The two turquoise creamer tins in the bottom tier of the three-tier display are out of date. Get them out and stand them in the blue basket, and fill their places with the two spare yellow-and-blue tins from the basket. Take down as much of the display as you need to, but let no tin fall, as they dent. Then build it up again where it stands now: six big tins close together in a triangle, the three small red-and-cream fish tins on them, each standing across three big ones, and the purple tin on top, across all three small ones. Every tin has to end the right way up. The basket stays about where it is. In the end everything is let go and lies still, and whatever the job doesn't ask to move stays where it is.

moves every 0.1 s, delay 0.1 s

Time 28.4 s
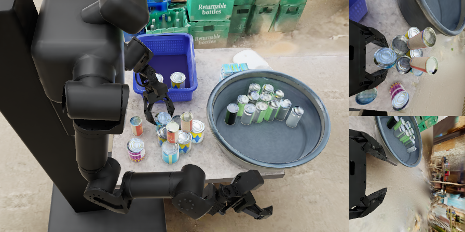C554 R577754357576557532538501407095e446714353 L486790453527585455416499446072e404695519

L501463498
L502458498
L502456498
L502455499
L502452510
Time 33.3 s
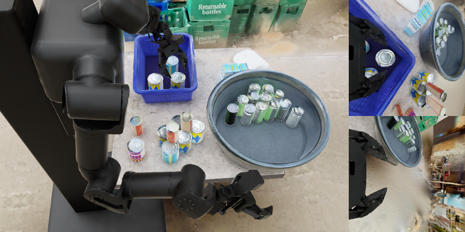C554 R577754357576557532538501407095e446714353 L505782514536585461426500433088e405689527

L501520498499500500506
L501519499
L500513500
L500507499
L501502500500500500467
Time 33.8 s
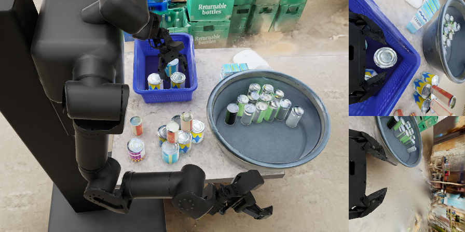C554 R577754357576557532538501407095e446714353 L505790513535585460426500433095e408691526

L501501500500500500467
L501501500500500500471
L500501500500500500484
L499500500500500500490
L499501500500500500490
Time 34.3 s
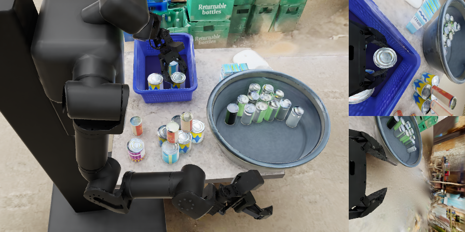C554 R577754357576557532538501407095e446714353 L505790513536585460426500433072e407691526

L499489500500500500490
L499477500
L501455497
L502439496
L499433487501504498490
L496433479501505499490
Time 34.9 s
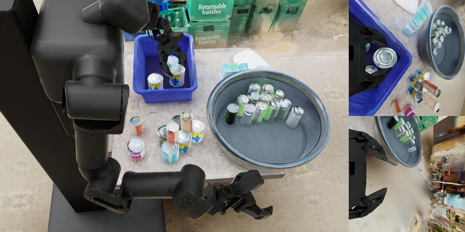C554 R577754357576557532538501407095e446714353 L504769511535585461425500433072e402685527

L490444462500507499490
L488454452500509498490
L481474440500511500490
L481488436500511500490
L479505432499512500490
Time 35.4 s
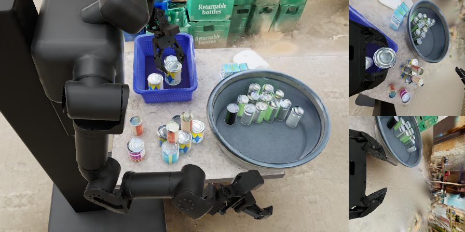C554 R577754357576557532538501407095e446714353 L496751486529585457417500445072e398680529

L479516433499512500490
L479523439498511501490
L482524444498510500490
L487521459499508500490
L489516467499506500490
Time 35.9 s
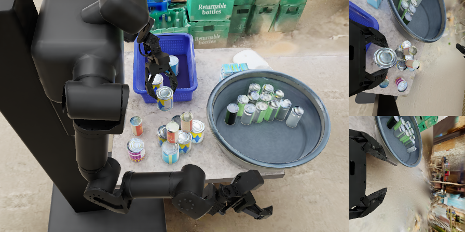C554 R577754357576557532538501407095e446714353 L487762459521585451409499459072e405683531

L496509481500503499490
L497504487
L501500495
L501499498
L501499499
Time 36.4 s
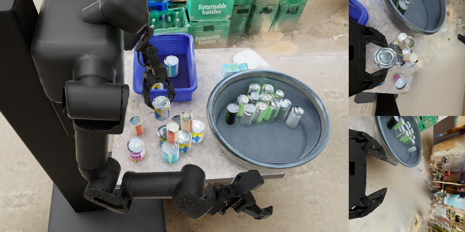C554 R577754357576557532538501407095e446714353 L486765454520585451408500462072e408687530

L501498499
L501498498
L501498498
L501498498
L502498499
L502498499
L501498499
L501498499
L501498499
L502498499
L502507498
L501517498
L499528499
L500533500
L500535500
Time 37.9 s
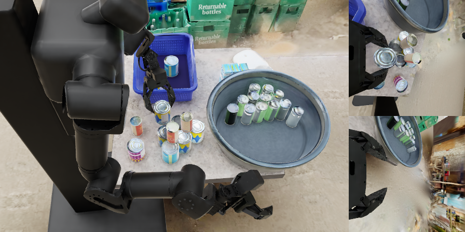C554 R577754357576557532538501407095e446714353 L486775453520585451408500462072e408689528

L500535500
L500531500
L500527500
L501517499
L500509499
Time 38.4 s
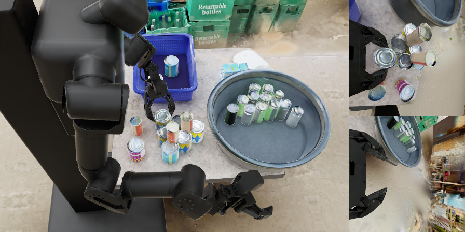C554 R577754357576557532538501407095e446714353 L486790454520585451408500462072e409693524

L501503499
hold
hold
hold
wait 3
L500500500500501500517
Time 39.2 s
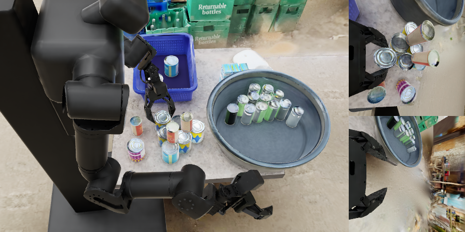C554 R577754357576557532538501407095e446714353 L486791453520585451408500462072e409694524

L500500500500501500517
L499501501500500501514
L498501501501500501507
L498501502
L498501501
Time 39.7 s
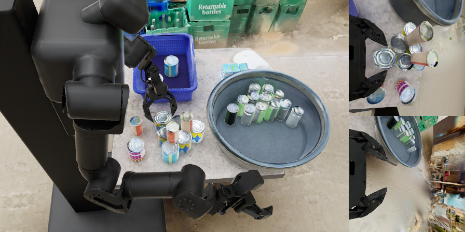C554 R577754357576557532538501407095e446714353 L487790453521585451407501462088e410694524

L498502501
L498502501
L498490500
L498477500500502501500
L501456494501505501483
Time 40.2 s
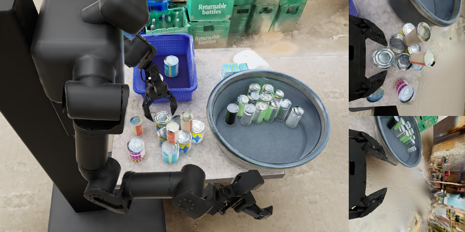C554 R577754357576557532538501407095e446714353 L487785452520584450407500464088e412694525

L504442491502507501483
L509435479502511499486
L511438475503514500493
L515457463503519500500
L521477458504523498500
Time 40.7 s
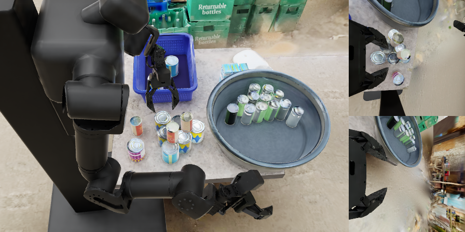C554 R577754357576557532538501407095e446714353 L489758441506587452401499485071e428697526

L520495459504522498500
L520504464504520498500
L512506478503513500500
L509503490502506499500
L503503498
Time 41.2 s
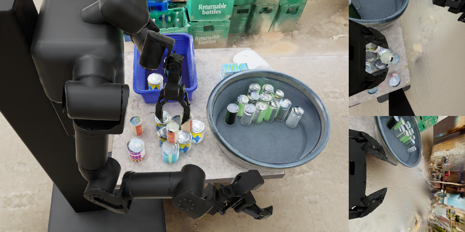C554 R577754357576557532538501407095e446714353 L496757426495590456401501513071e454703519

L500502500
L499502502
L499502502
L499502502
L499502502
L499502502
L499502502
L499501502
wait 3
L499509502
L498517503
L498521503
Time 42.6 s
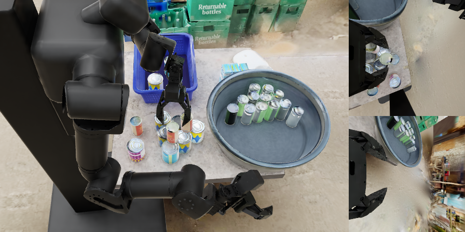C554 R577754357576557532538501407095e446714353 L496760426494590456401501514071e454704519

L499521502
L500514501
L499507501
L501503499500500500467
L500502499500500500467
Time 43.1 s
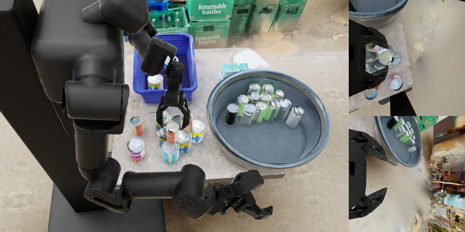C554 R577754357576557532538501407095e446714353 L496767427494590457401500514065e452704519

L500500499500500500474
L500499498500500500490
L500500498500500500489
L500500499499500500489
hold
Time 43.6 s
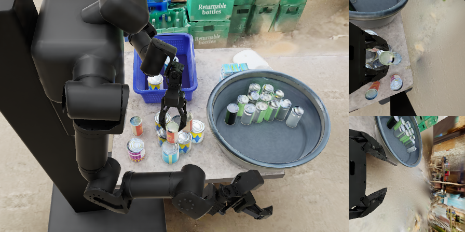C554 R577754357576557532538501407095e446714353 L496767426494590457401500514049e452704519

hold
hold
hold
L499491501
L497482502
L489479512
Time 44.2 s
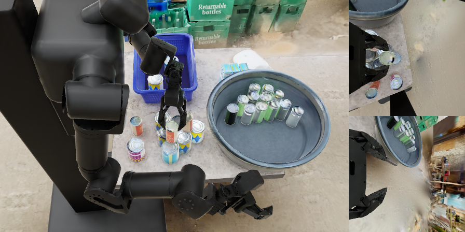C554 R577754357576557532538501407095e446714353 L495764427494590457401500513049e450703521

L480481522
L484490533
L493497537
L505504533
L509507525
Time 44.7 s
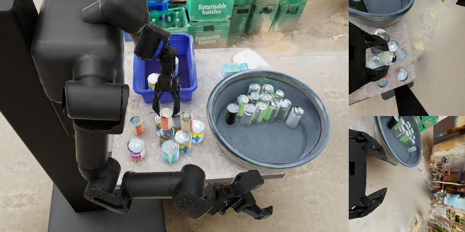C554 R577754357576557532538501407095e446714353 L490760442494590456401500514049e443695531

L508506514
L505504509
L501501502
hold
hold
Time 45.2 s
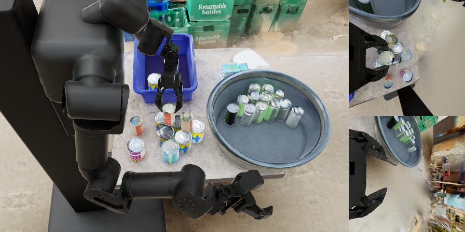C554 R577754357576557532538501407095e446714353 L492762446494590457401500514049e441692534

hold
L501500499500498500490
L501501499500495500490
L500502498500494500490
L500503498500494500490
L500506497499495500490
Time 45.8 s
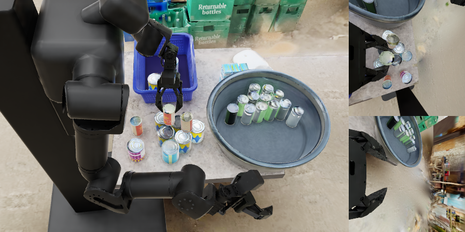C554 R577754357576557532538501407095e446714353 L492763446497590457400500506049e439693533

L500508497499495500490
L499509499
L499508499
L500505499
L500501498
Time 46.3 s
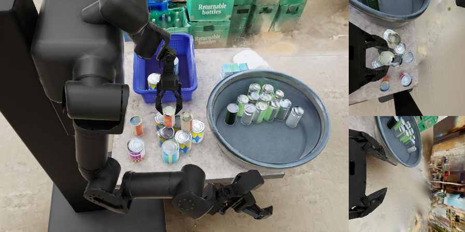C554 R577754357576557532538501407095e446714353 L493767446499590456400500501049e437694532

L500499498
L500499498
hold
hold
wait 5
L500500500500500500516
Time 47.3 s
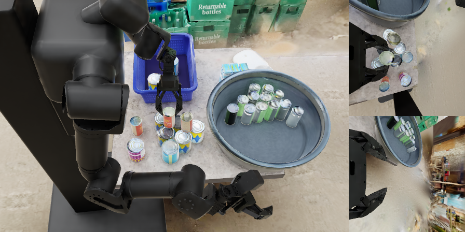C554 R577754357576557532538501407095e446714353 L493766446499590456400500501049e437695532

L500500500500500500516
L500500500500500500513
L500501500500500500506
hold
hold
